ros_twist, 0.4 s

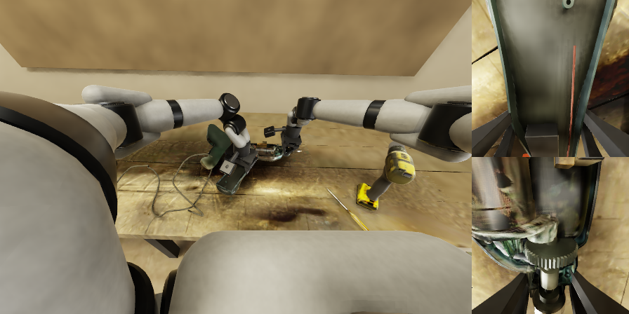R 552 -165 73, -2 1 -100, 99 -13 -2, 36. L 450 37 72, 0 0 -100, 52 86 0, 59. Base. Camera 62 61 535, 69 -1 -72, 0 -100 1

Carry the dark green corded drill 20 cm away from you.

right_twist: {linear: {x: 0.021, y: -0.004, z: -0.073}, angular: {x: -0.01, y: 0.03, z: 0.00}}
right_gripper: {position: 0.000}
left_twist: {linear: {x: 0.022, y: -0.003, z: -0.070}, angular: {x: 0.00, y: 0.03, z: 0.00}}
left_gripper: {position: 0.017}
cmd_vel: {linear: {x: 0.000, y: 0.000}, angular: {z: 0.000}}
